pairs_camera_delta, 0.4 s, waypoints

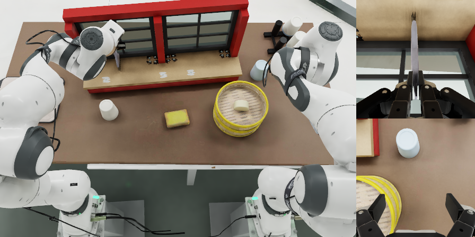R 425 -186 1108, -1 16 99, 100 -6 3, 88. L -279 -300 1172, -5 -17 98, -100 9 -3, 11. Camera 1135, -1 -42 -91

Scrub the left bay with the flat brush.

R: position x=+0 y=+0 z=+1 rotation rx=+0.2 ry=-0.3 rz=+0.0 | L: position x=+58 y=-3 z=+14 rotation rx=-1.9 ry=+0.2 rz=+0.5 grip=-11
